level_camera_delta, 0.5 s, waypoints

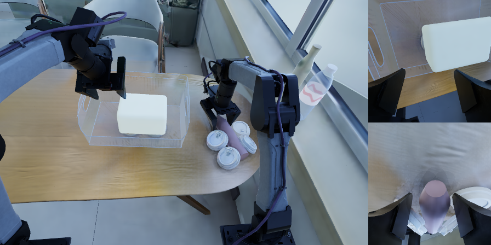R 223 658 552, 1 100 -3, 92 0 39, 71. L -168 494 503, 24 86 45, 97 -23 -9, 87. Camera 679, 9 76 64, 99 -12 0

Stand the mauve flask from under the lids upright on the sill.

R500499502503500500501 L501501500500500500501
